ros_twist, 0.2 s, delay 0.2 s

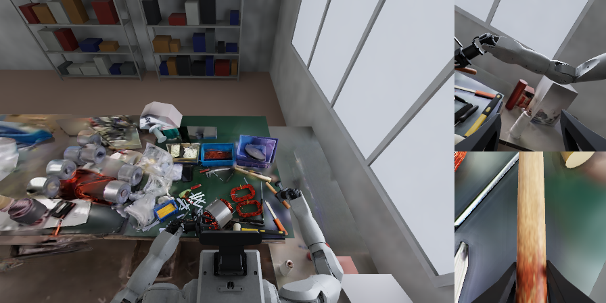R 688 -367 53, 48 30 -83, 55 -84 1, 26. L 380 85 274, 7 -99 13, -87 0 49, 56. Camera -41 15 1332, 67 0 -74, 0 -100 1

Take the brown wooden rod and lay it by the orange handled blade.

right_twist: {linear: {x: -0.010, y: 0.002, z: -0.047}, angular: {x: 0.00, y: -0.02, z: -0.01}}
right_gripper: {position: 0.000}
left_twist: {linear: {x: 0.000, y: 0.000, z: 0.000}, angular: {x: 0.00, y: 0.00, z: 0.00}}
left_gripper: {position: 0.056}
